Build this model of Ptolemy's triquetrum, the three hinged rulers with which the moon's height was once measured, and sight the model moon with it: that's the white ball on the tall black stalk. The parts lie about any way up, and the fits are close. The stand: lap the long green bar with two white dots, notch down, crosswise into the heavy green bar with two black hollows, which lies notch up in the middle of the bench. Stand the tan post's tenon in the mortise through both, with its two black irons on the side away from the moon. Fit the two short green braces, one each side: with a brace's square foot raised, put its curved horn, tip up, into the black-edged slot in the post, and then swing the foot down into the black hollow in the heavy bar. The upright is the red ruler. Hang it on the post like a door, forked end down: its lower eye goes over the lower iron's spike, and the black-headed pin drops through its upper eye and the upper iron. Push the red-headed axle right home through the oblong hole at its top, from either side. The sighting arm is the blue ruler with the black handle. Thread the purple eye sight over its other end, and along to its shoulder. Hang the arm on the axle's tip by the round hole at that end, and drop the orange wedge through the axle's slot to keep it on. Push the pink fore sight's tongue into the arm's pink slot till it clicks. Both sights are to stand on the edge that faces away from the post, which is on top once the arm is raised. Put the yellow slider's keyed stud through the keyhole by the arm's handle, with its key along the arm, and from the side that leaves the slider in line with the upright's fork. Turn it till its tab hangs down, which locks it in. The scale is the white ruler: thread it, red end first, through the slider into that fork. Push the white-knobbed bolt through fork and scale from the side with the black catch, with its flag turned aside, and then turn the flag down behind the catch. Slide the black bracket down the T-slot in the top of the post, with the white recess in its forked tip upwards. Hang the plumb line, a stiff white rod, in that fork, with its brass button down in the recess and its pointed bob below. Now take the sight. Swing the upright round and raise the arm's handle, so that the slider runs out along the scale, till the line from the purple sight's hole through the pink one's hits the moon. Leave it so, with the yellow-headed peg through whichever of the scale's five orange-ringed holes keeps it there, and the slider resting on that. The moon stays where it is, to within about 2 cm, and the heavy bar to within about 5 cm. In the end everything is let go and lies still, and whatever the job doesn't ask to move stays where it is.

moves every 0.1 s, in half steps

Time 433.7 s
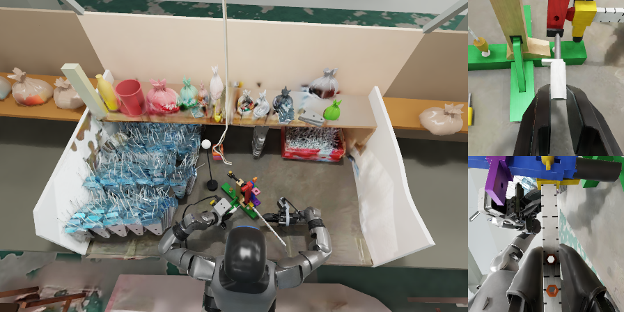C557 R530755340400503506503600496014e583737304 L500759346564562546561495421013e441741306

R497498508
R496500507
R496500507
R494500508
R495500511
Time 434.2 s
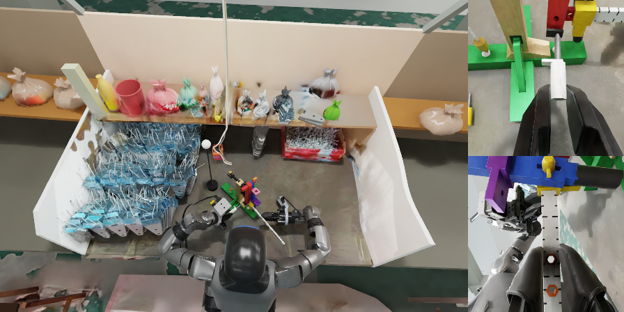C557 R529755341400503506503600496014e582737306 L500759346564562546561495421013e441741306

R493500510
R497500508
R497500508
R494500508
R493500510
